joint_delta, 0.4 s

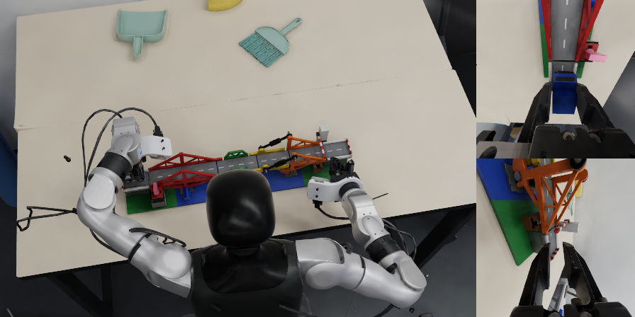R joints 13 -61 -6 -32 -25 15 17, 292 -242 93, 90 12 -42, 43 -2 90, 16. L joints -106 70 -96 11 -20 31 -79, 312 218 104, -1 2 -100, -100 -7 1, 31. Camera -355 48 1332, 48 -5 -87, -10 -100 0

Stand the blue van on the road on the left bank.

R455494578426422633561499 L500499500500499499502487
